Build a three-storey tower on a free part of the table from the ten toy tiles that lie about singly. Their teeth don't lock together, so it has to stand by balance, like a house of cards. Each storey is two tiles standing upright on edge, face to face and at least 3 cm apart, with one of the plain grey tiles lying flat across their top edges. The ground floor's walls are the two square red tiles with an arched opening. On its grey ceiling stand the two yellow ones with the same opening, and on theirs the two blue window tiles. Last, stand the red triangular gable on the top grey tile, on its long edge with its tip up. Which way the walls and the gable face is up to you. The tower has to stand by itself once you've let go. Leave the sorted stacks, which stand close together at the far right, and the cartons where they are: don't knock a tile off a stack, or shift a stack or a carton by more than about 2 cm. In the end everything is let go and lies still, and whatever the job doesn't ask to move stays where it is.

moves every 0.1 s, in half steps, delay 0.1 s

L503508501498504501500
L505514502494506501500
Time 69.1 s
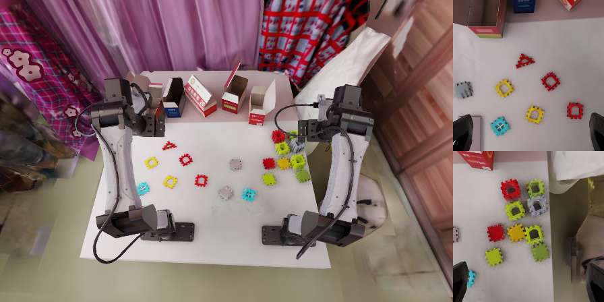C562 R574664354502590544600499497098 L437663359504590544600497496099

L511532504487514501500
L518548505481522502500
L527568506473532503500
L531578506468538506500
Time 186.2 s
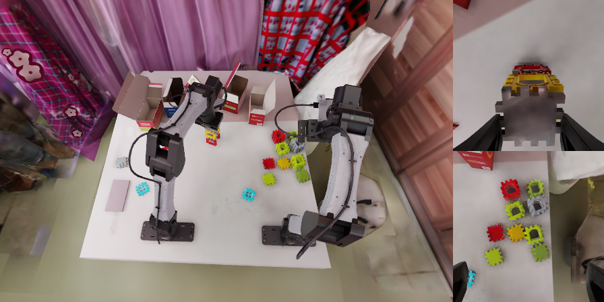C562 R574664354502590544600499497098 L485707389506599512592499462050

hold
L500498500500498500520
L500498500500498500520
L500498500500500500512
hold
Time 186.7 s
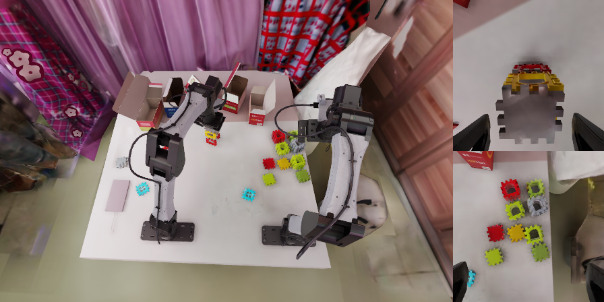C562 R574664354502590544600499497098 L485707389506599512592499462070

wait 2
L501492502
L500486500
L501470497
L503456497
L512448484500498500500
L520452465498498501500
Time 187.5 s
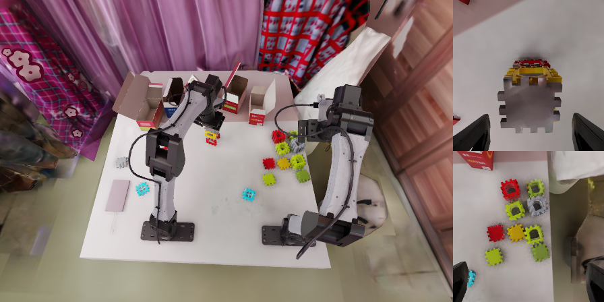C562 R574664354502590544600499497098 L485704388506599511592499462070

L533470442493496503500
L545482423491494504500
L544486426493494503500
L540494423493492505500
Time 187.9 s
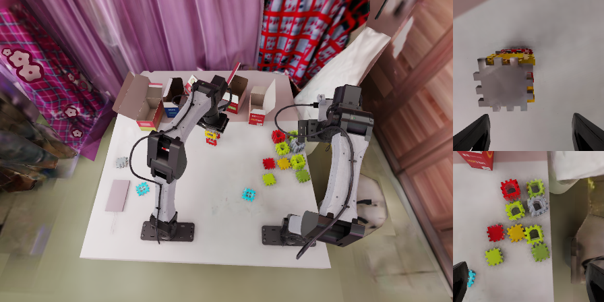C562 R574664354502590544600499497098 L490702381504600507592499461070

L537502427493488505500
L540508423492488506500
L532502444495490504500
L532502444495490502500
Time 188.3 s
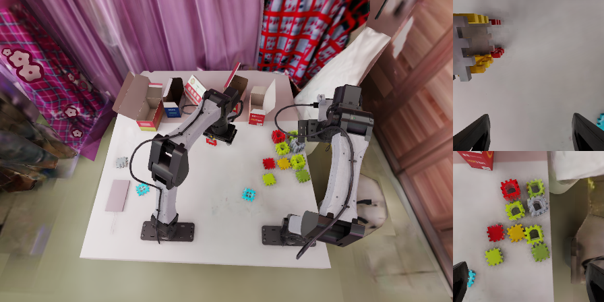C562 R574664354502590544600499497098 L497704369502600501593499463070

L534504439495488502500
L540508428493488503500
L536502443496492502500
L538504442496490500500
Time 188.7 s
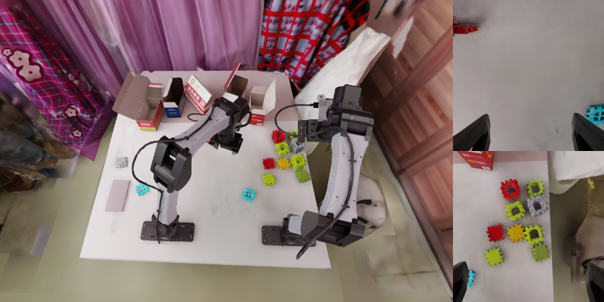C562 R574664354502590544600499497098 L502708360499600496594500465070

L537506440494488501500
L544510430492488501500
L539506445496490500500
L540510443494490501500
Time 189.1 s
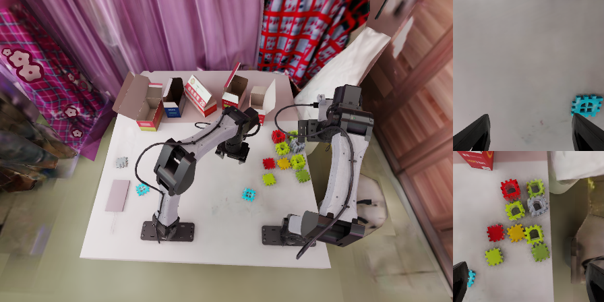C562 R574664354502590544600499497098 L508710351497600491594500467070

L539514441492488501500
L546520431490488502500
L538518444493492503500
L539524441491492504500
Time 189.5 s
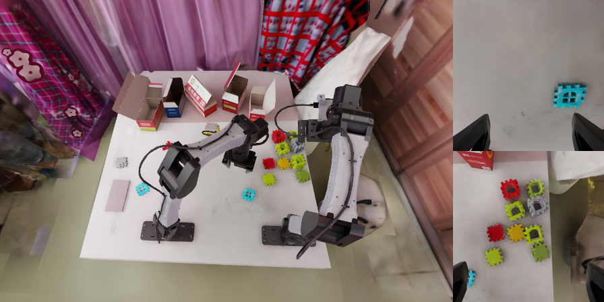C562 R574664354502590544600499497098 L514712342497599487595499469070

L539534441489490505500
L540542436487490506500
L537548440487490506500
L531548451489490505500
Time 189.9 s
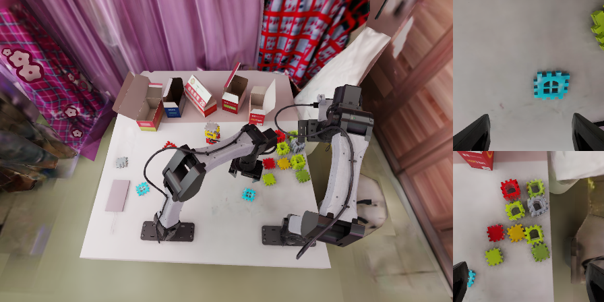C562 R574664354502590544600499497098 L519715333496598483595498470070

L524542465493490505500
L519536474495492504500
L515534480495494504500
L511534484497496503500
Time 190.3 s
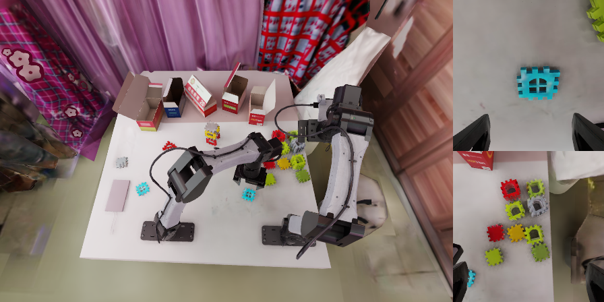C562 R574664354502590544600499497098 L523720328496598479596498473070

L505534487497496503500
L505534487498496505500
L506530489
L507530490
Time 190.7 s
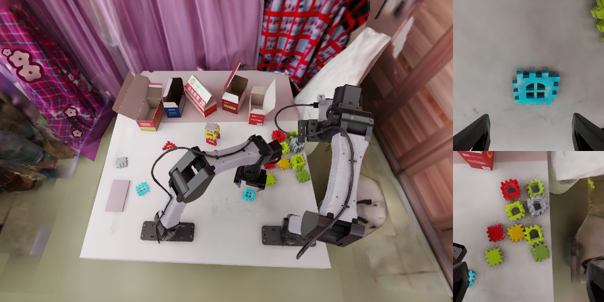C562 R574664354502590544600499497098 L523723327496598478597498474070

L502530490
L500526491
L500520491
L502516490
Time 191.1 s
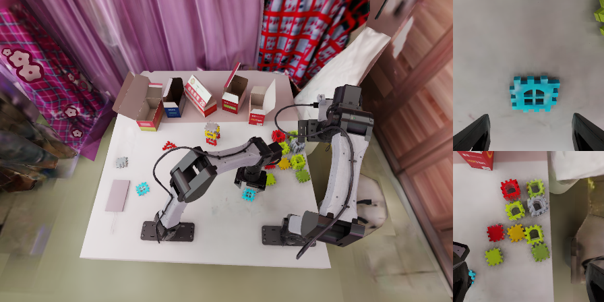C562 R574664354502590544600499497098 L524725327496598479597498474070

L500514489
L500514489
L500514489
L500514489
L500514489
L500514489
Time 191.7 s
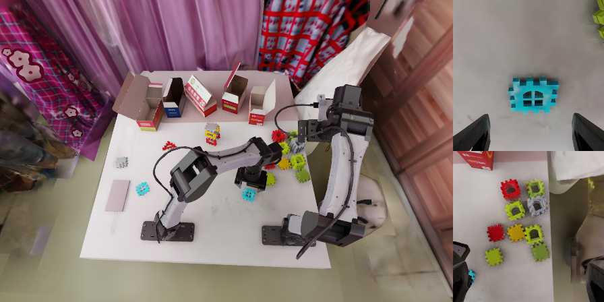C562 R574664354502590544600499497098 L524725327496598479597498474070

L498512490
L498508495
hold
hold
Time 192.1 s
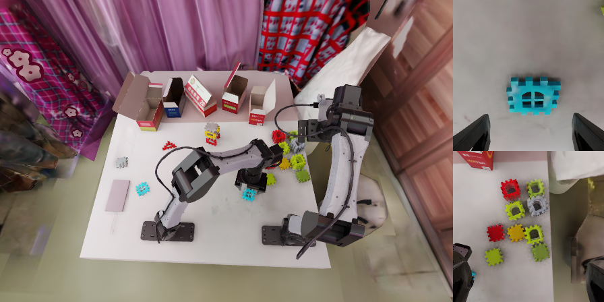C562 R574664354502590544600499497098 L524727326495597478597500475070

hold
L502506499
L504510498501500497500
L507514495
L508516494
L511512495
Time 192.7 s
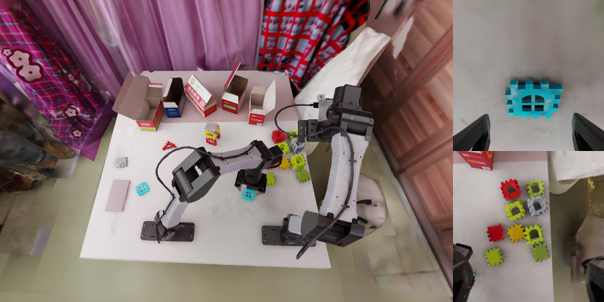C562 R574664354502590544600499497098 L524729326495597478597500475070

L508514499
L504516498
L502514499501500497500
L503516501
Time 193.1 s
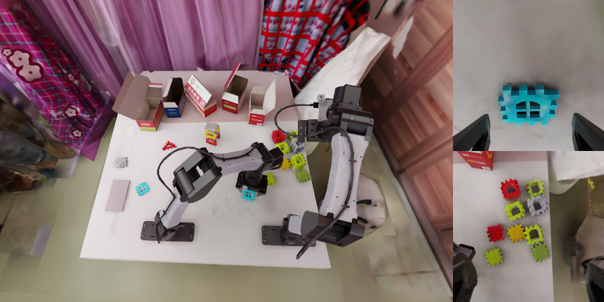C562 R574664354502590544600499497098 L525731325495598478597499475070

L504514500
L505512502
L504512500
L503512501
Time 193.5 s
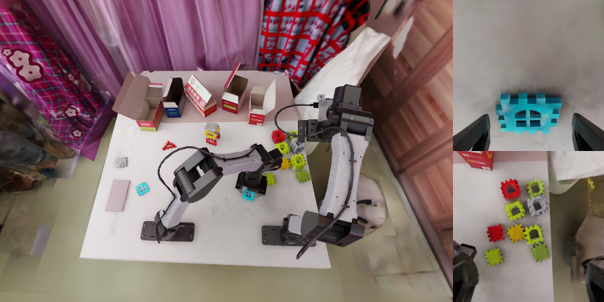C562 R574664354502590544600499497098 L525733325496598479597498475070

L502512499
L502512499
L502512499
L502512499
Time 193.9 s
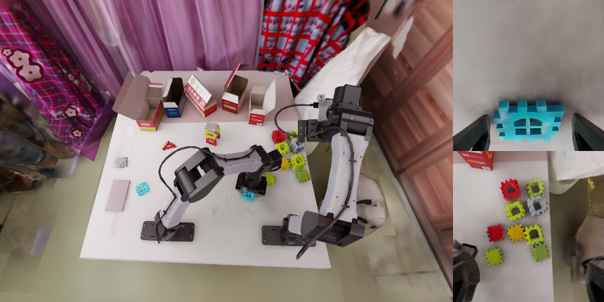C562 R574664354502590544600499497098 L525734325496598479597498475070

L500500500
hold
L500498500
L500496500
L500494500
L501492502
L501490502
L501488502
L501488502
L501490502500500500495
L501490502500500500495
L501490502500500500494
L501490502500500500494
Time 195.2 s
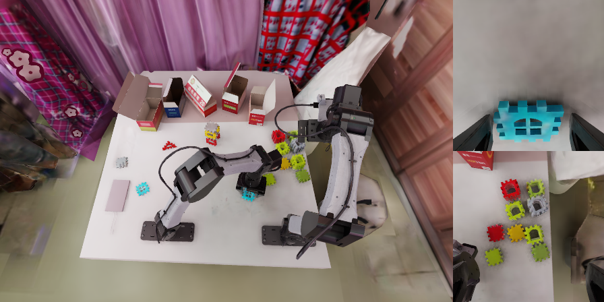C562 R574664354502590544600499497098 L525734325496598479597498475065

L501490502500500500494
L501490502500500500494
L503490503500500500494
L501494502500500500494
